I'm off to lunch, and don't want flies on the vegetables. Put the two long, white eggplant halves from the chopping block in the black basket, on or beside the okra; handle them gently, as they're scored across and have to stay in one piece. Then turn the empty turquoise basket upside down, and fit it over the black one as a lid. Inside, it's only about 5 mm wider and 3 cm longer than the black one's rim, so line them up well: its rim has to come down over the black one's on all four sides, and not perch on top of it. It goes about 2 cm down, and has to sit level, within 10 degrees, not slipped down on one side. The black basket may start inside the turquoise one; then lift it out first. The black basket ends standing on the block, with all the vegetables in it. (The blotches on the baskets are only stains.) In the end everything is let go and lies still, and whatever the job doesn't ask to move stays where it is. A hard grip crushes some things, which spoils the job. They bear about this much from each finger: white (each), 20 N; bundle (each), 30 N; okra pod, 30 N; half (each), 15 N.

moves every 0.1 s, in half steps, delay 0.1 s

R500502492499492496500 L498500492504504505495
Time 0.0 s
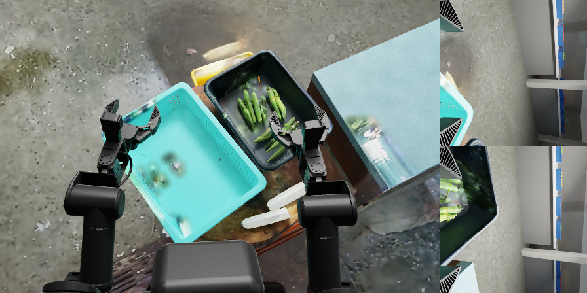C569 R550759383488530595599498513109e560751237 L438759386518528594598499482109e421752242

R501504483496486495500 L493498483507506510495
R506510463492470488490 L487502460516512520484
R508514446491456482490e627460473 L484500442525520528486e409474428
R520520430489448474481e645440468 L474514422527524538474e398460416
R519524418488442470486 L470518415531526543480
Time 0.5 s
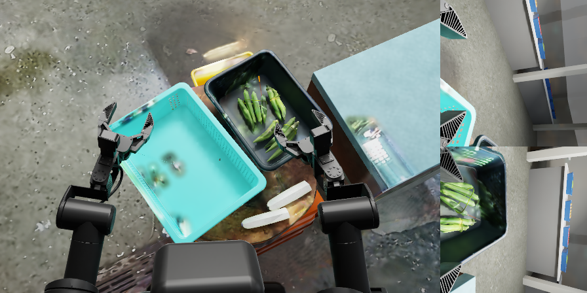C569 R549762372462539584589489545098e579744233 L434755376526513596593524471090e408748230

R520526409486442473480 L468524409531526543473
R523532402486442473486 L462522409531526543481
R522538394486442473481 L460524409529526544475
R521544388486442473486 L458524410531524543483
R515546406486442473486 L465526412533524543479
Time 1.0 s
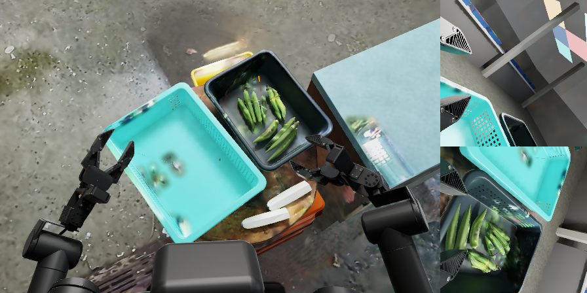C569 R551768349437557553552480583073e602728229 L428757355546498589570563466057e393738219

R511544426486442473492 L470532415531524543486
R504538447487442475492 L480536420533526543485
R501534458487442475495 L489540424533526543491
R498530471489442474495 L503550435532524541492
R494528479489440476500 L512552440534524540500
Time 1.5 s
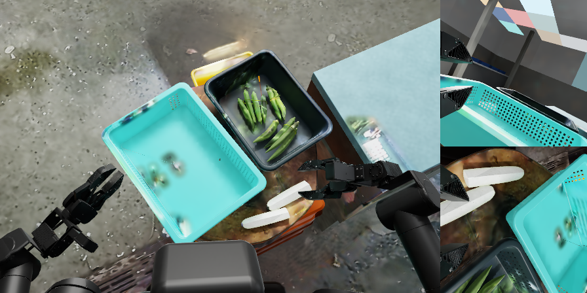C569 R552780329437578504491488599059e609718241 L426768331570496572526595480033e386733220

R490524488490444478500 L524548452532522535500
R486520496492450479500 L529544461529520531500
R488510501496466487500 L532528481520514521500
R490506503498478492500 L531516493510508512500
R498504501499490496500e500486523 L516504500504504505500
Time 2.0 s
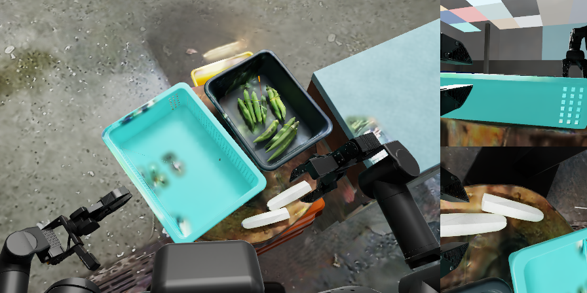C569 R551785326453585477455499589058e604720257 L432778323580500560501600499031e386734221

Re507484510 L508500500
R504500501
hold
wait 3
R498510499
R494520500
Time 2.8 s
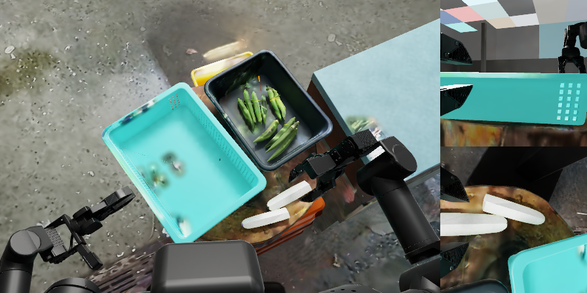C569 R550786326455586476453500588058e604719259 L434778322581500559500600500031e387734221

R486536496500496500500
R479548491e491506511
R481544491e494502510
R487534491
R491524496500500500495
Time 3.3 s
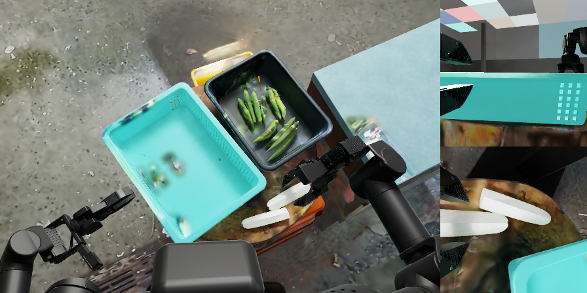C569 R547794325455586475452500588058e602721260 L434778322581500559500600500031e387734221

R491518496500500500495
R497512497500500500478
R497506497498498501481
R499504498498498501486
R498500501500500500495e505492503
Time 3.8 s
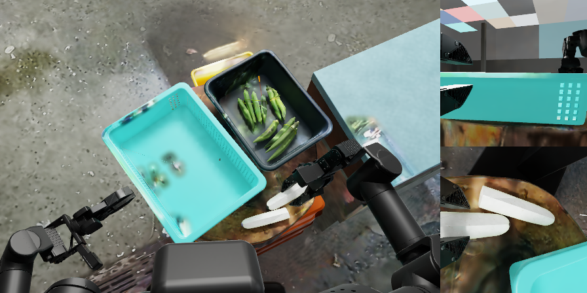C569 R546798324455586475451500587039e601722261 L434778322581500559500600500031e387734221

Re507492502
hold
hold
hold
R500486500500500500495
R501474502500502500507
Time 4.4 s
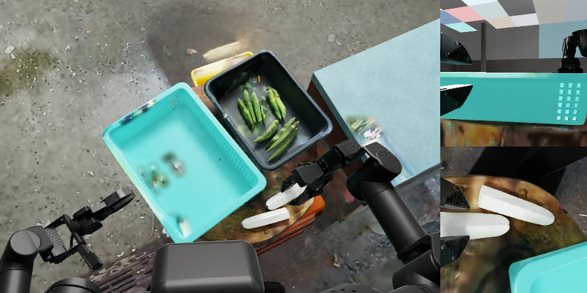C569 R546797324455586475451501587038e602721261 L434778322581500559500600500031e387734221

R506444513500508500500
R513422523502512499500
R524402543502522499500
R530392556502532499500
R523404581504542499500e520458511
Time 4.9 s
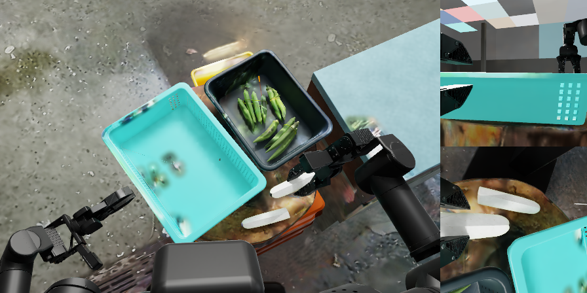C569 R550778331452586482467502594038e606715261 L434778322581500559500600500031e387734221

R510424597502548499500e505474526
R494456604502550499500
R478478608502552501500
R469496606502552501500
R469504606502552501500
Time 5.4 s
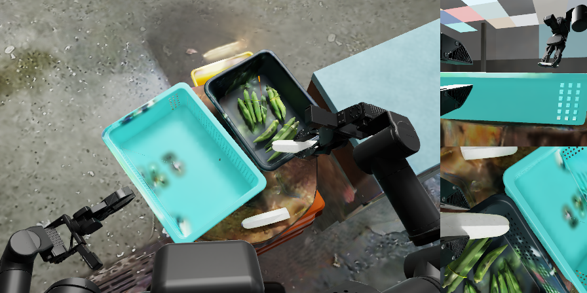C569 R549768358450586507514500599038e602713269 L434778322581500559500600500031e387734221

R466506601501552502500
R467506598500552500500
R468506594500552500500
R470506592501552502500
R473504580501546502500
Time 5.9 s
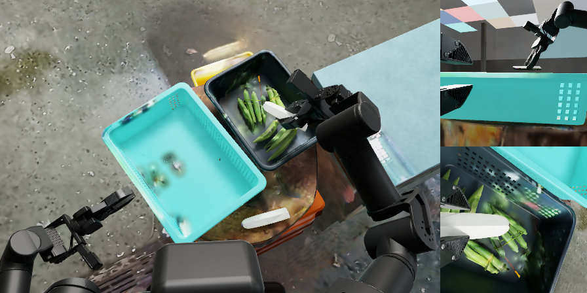C569 R543771381458586528556500583038e587719282 L434778322581500559500600500031e387734221

R474502572500542500500
R483498550502528499500
R486496531502516501500
R500498515500510500500
R499498504
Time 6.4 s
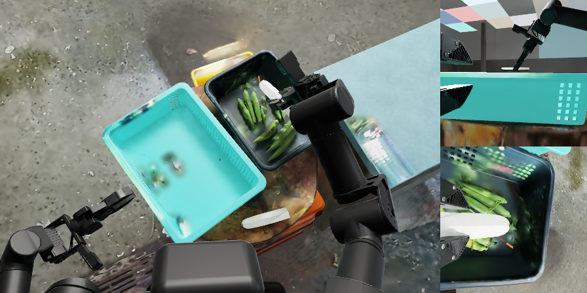C569 R539772394467586539576500565038e572721291 L434778322581500559500600500031e387734221

R503498503
hold
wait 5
R502510499
R502522499
R501546498
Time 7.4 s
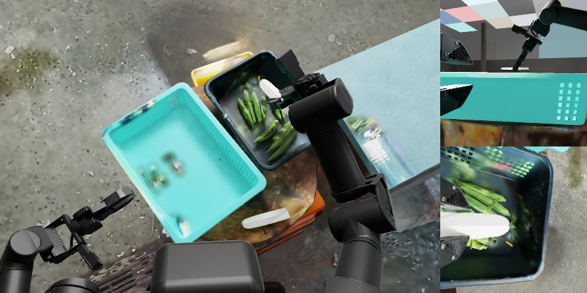C569 R539773395467586539577500564038e571721291 L434778322581500559500600500031e387734221

R501564496
R500562494
R500550494
R499534498
R499528498
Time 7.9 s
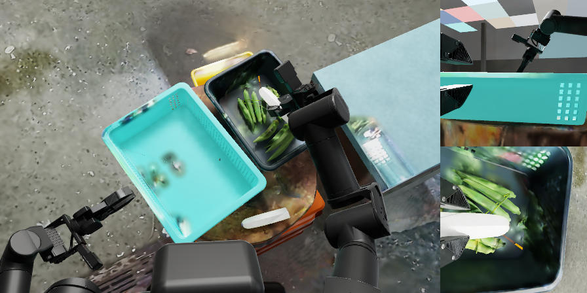C569 R540785394468586539577500564038e569724289 L434778322581500559500600500031e387734221

R498514499501500502519
R497506497501500502519
R498502499500500500515
R498502499498500501506
hold
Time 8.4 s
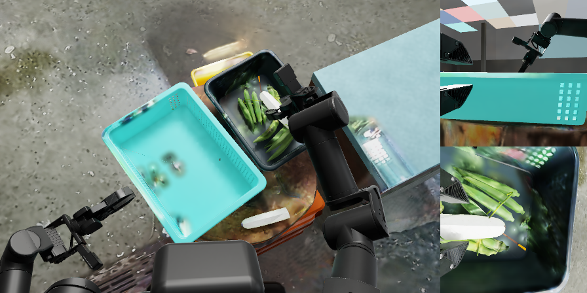C569 R540788394467586540577500564055e569725288 L434778322581500559500600500031e387734221

hold
R497502497
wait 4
R499486496
R500470492500498500500
R503446460502490501500
R509432429502484501500
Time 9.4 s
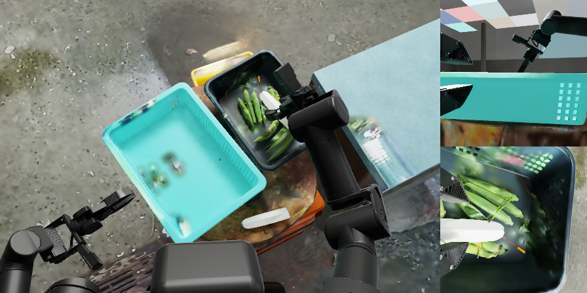C569 R539784392466586538576501565056e572725286 L434778322581500559500600500031e387734221

R513442399502478499500
R513450382502474501500
R511464370502472501500
R513472368502470501500
R510486364501466502500
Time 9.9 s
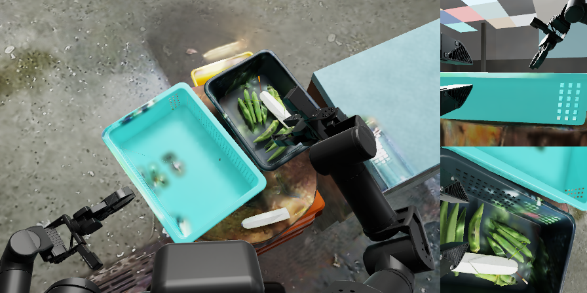C569 R540770364456584531559502581056e592726269 L434778322581500559500600500031e387734221

R510494364502464501500
R507512363501458502500
R503526362501454504500
R497548370501446504500
R488564377499438504500
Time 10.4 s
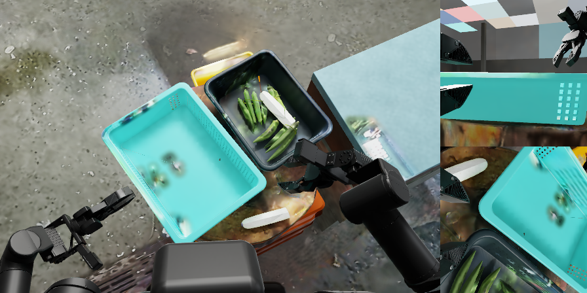C569 R539770330443581513523501597056e607721245 L434778322581500559500600500031e387734221

R485572400497440505500
R483572424499446504500
R487550454501462502500
R491530475500476500500
R494512493502490499500
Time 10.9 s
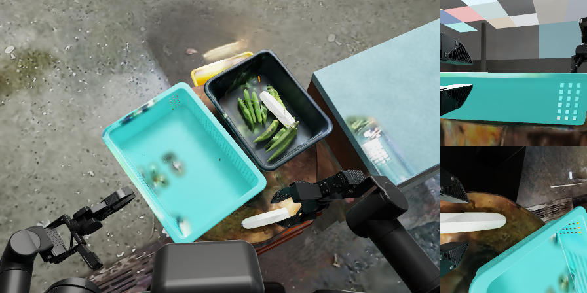C569 R535785309441579485477501597056e609719239 L434778322581500559500600500031e387734221

R498504501
R501500504
R503500503
R503500503
R503500503
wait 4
R493510498
R487518497
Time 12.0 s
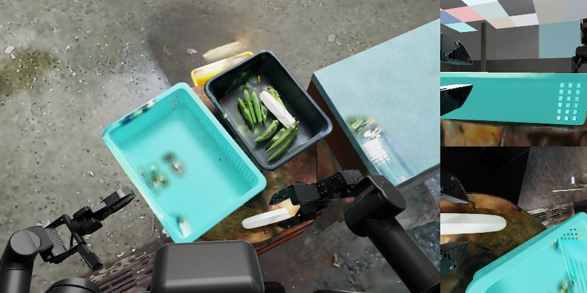C569 R534786309441579485475500597056e608720240 L434778322581500559500600500031e387734221

R477532492
R473540491
R474538489
R477530492
R484520496
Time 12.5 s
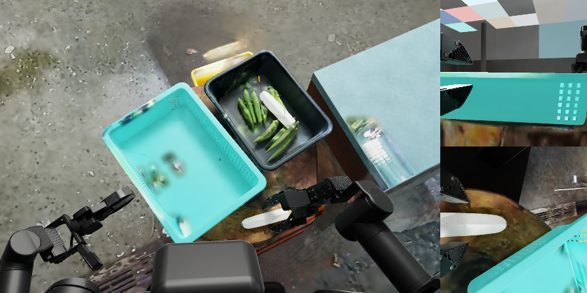C569 R529794307441580485475500597056e606724240 L434778322581500559500600500031e387734221

R487514497
R493508498501498502476
R496504499501498502476
R498502501498500501482
R496500499498500501494
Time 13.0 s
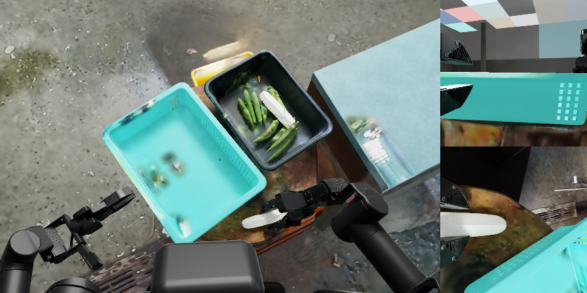C569 R528797307441579484474500597037e604726240 L434778322581500559500600500031e387734221

hold
hold
hold
R500486500500500500495
R500474500500500500495
R511446509500500500495
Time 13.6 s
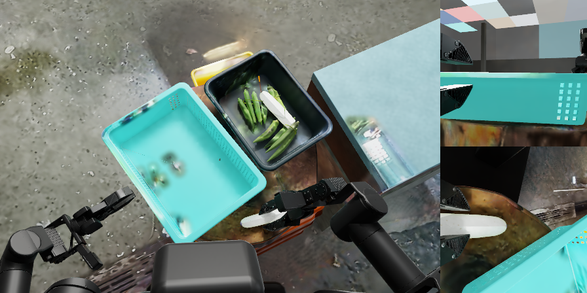C569 R527796307441579484474500597035e605725241 L434778322581500559500600500031e387734221

R519426515500500500507
R535404536
R545394548
R537408579504516499500
R522424602504528499500
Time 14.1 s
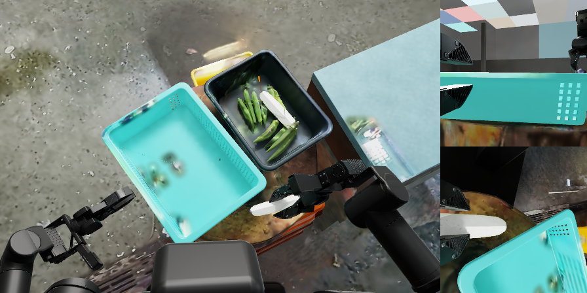C569 R535773316440579486479502598035e608720246 L434778322581500559500600500031e387734221

R499452615504540499500
R486472627504550501500
R472490622502550501500
R469498621501550502500
R464502618501550502500
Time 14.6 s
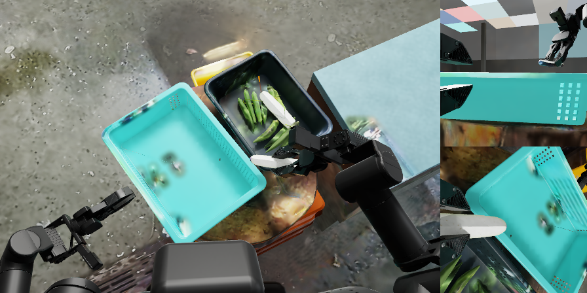C569 R533768343440579510517501599035e601724257 L434778322581500559500600500031e387734221

R465504620502552499500
R463504620502550501500
R463504620501550502500
R469504611501546502500
R469502598501540502500
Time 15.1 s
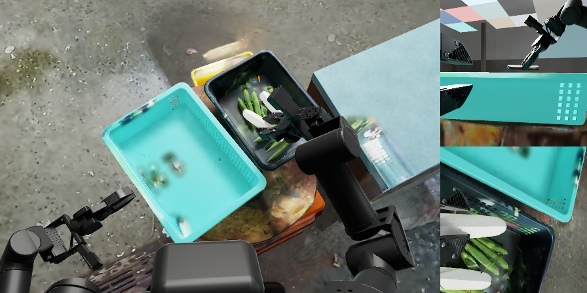C569 R526771374452579537561500579035e580732274 L434778322581500559500600500031e387734221

R480502568501528502500
R485498544501518502500
R498498523500510500500
R498496509
R503498503
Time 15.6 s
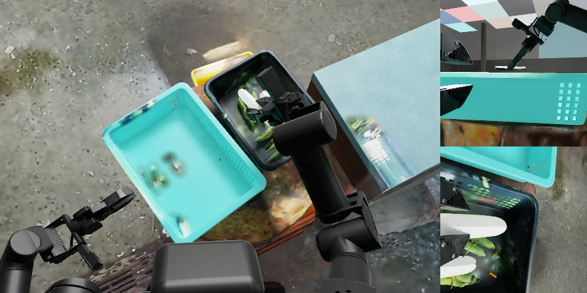C569 R522772387459579545574501567035e566732282 L434778322581500559500600500031e387734221

hold
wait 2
R502510501
R500522500
R499546498 L513502509
R499562498 L528502519
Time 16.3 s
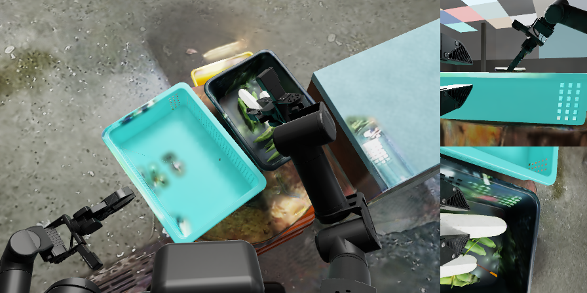C569 R522775388459579546575500567035e565733281 L434779323581501559499600500031e387735222

R501562496 L536500523
R498552494 L536498523
R499536496 L528498517501498498495
R499526496 L520498513501498498495
R500514500500502500523e512496499 L512500505500500500471
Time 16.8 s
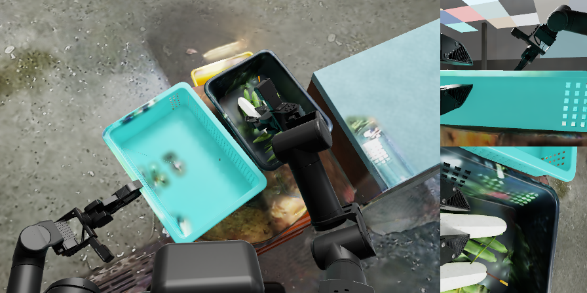C569 R522786387459579546575500567035e564736278 L441779328580500560500600500029e390737224

R500506500500502500523e515494502 L505496503500502500473
R504500499499500498517 L502496501499500498482
R499500498500500500506 L502500499500500500493
L502500499500500500493
L500500500500500500493
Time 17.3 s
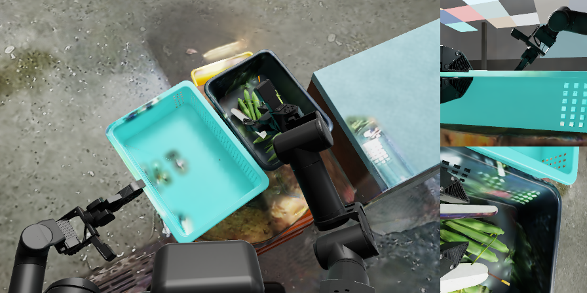C569 R522787387460579546575500566056e565735279 L442779328580501560500600500009e390738224

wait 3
R503486497
R507472494
R527450478
R547432462502502501500
R576436444507504502500 L500496500
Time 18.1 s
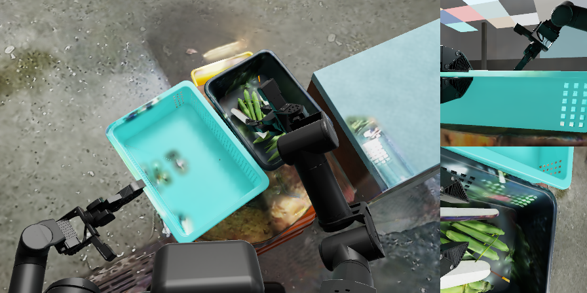C569 R527778383460579547576500565056e571736274 L442779328580500560500600500009e390738224

R588452428507504504500 L499494498
R600470418505506505500 L498488499
R599478416505506505500 L493482498
R602488413505508505500 L493474498
R602494413505508505500 L494468500
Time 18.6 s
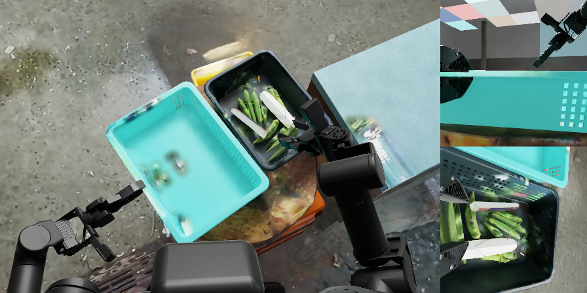C569 R548768366458574553578499563056e585738255 L442777328580502560499600499009e390737223

R604502411506508507500 L494464500
R603508409508510506500 L494464500
R599516414506510507500 L494464500
R588518419506510507500e495488385 L494468500
R565516442504508505500e494488421 L496474501
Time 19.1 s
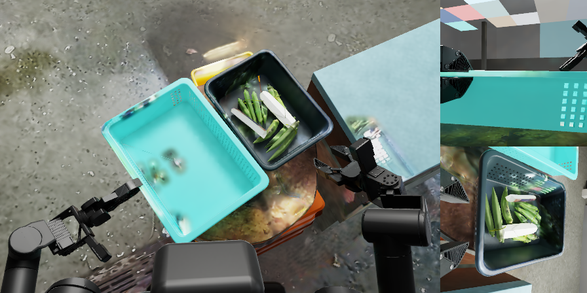C569 R573768344457565562582499557056e590738225 L441770327580501560499600499009e388735220

R545514460501506502500 L496482501
R518506483 L498486501
R506504492 L499490502
L499490502
L497492503
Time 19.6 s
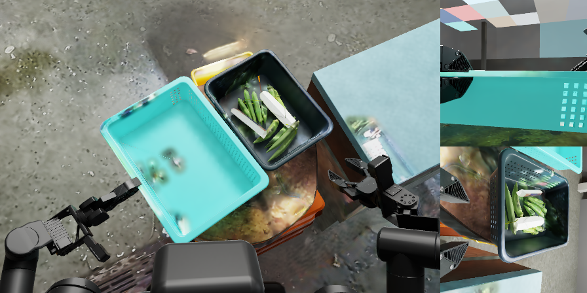C569 R579769339458565564584500555056e589737216 L441768327580501560499600499009e388734220

L497492503
L499494502
L499496502
L498496501
hold
hold
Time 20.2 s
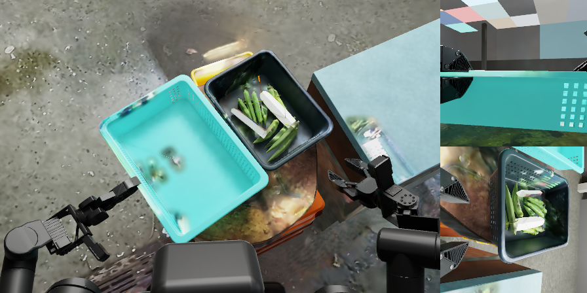C569 R579769339458565564583500555056e589737215 L440767327580501560499600500009e387734220

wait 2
L502488499
L502476499
L502448501495500495493
L503426503490500493493
L510398507477500484493
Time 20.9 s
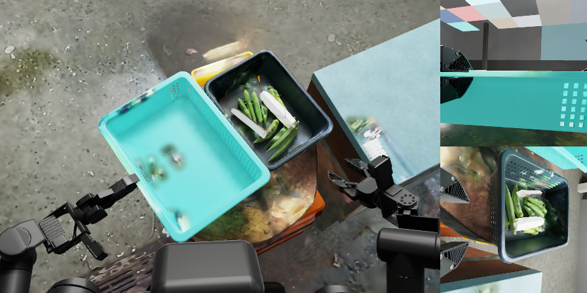C569 R579769339458565564583500555056e589737215 L441759328580500560502600496009e385732218

L516384512464500475493
L525382514453502465493
L531394514444504462493
L542412515442504462493
L545422519442504462493
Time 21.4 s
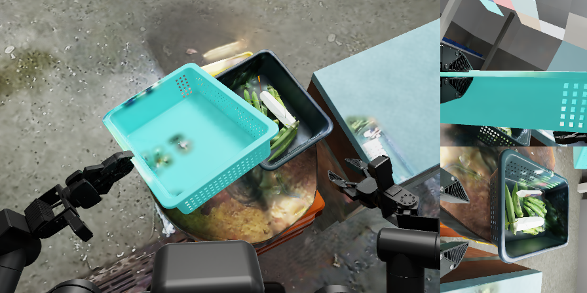C569 R579769339458565564583500555056e589737215 L445729333580501561531585458008e376721218

L546432524443504460493
L549438528444504462493
L551450534444504462493
L553454535446502461493
L553468539446502461493
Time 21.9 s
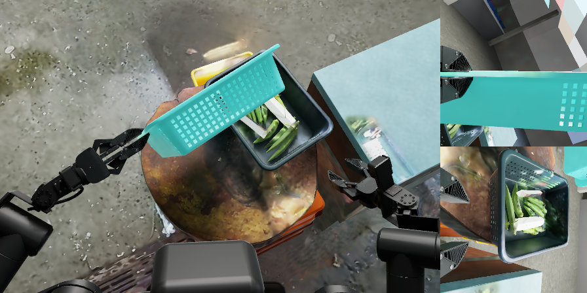C569 R579769339458565564583500555056e589737215 L457713344580503560557526422009e369714228

L556474538446504461493
L554484545446502461493
L551492550446500463493
L552506552446500461493
L554512551447500459493
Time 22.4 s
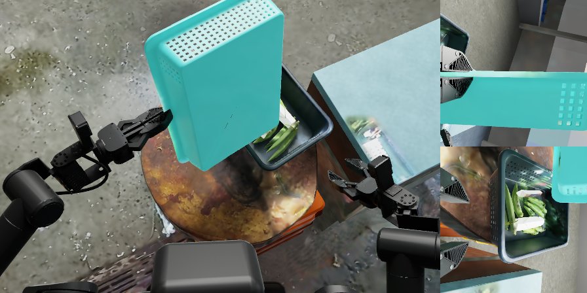C569 R579769339458565564583500555056e589737215 L469712354581505558557468424009e371717245

L554534553444500457493
L555548555444500457493
L554576558444498457493
L555592557444498457493
L554610553447498461493
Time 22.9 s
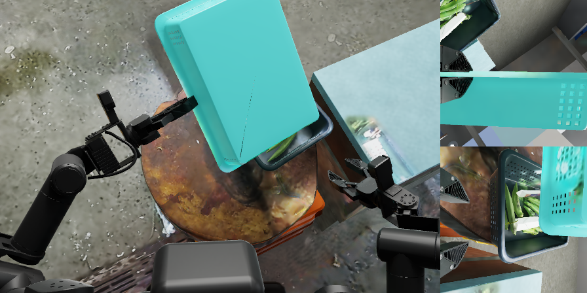C569 R579769339458565564583500555056e589737215 L482726367582504557535417456009e387732259

L552612552451500466493
L549614549458500468493
L549610549465498472493
L542594538471498479493
L535576530479500485493
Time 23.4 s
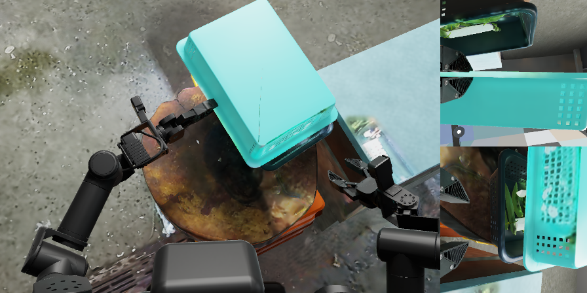C569 R579769339458565564583500555056e589737215 L494755380582504557510401494009e406740269

L523546523491500490493
L518528514494500493493
L512508507
L507498502
L504492501
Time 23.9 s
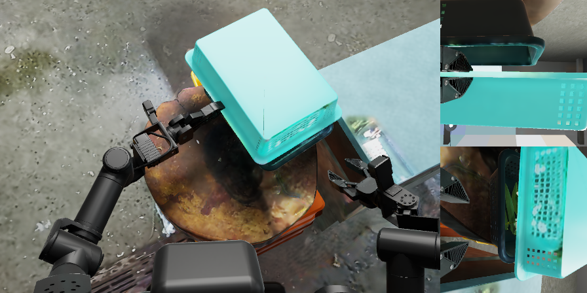C569 R579769339458565564583500555056e589737215 L498766384582505557504400503009e414740274

L506492498
L506492498
L506492498
L504494499
L504496499
hold
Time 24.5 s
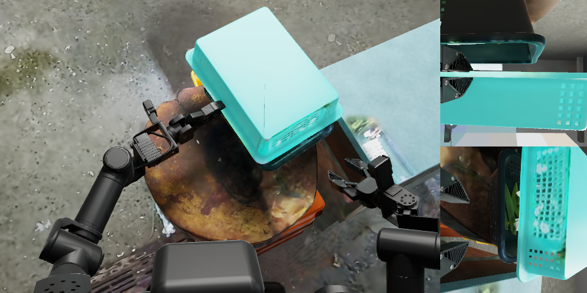C569 R579769339458565564583500555056e589737215 L498765384582504557503400502009e414741274

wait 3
L507504488
L514508475
L525520449498496501493
L533528433499492502493
L527528441
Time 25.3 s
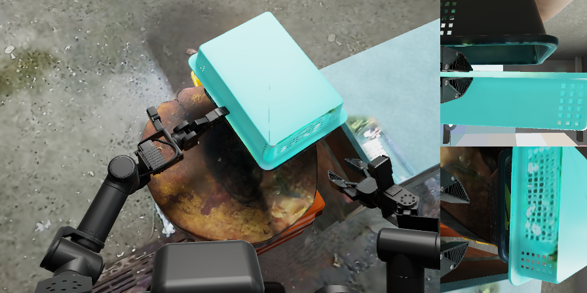C569 R579769339458565564583500555056e589737215 L502767378581504559504400502009e414743269

L516522462496498501493
L503516487
L500516494497500503493e489498499
L493516496e486494502
L490518494
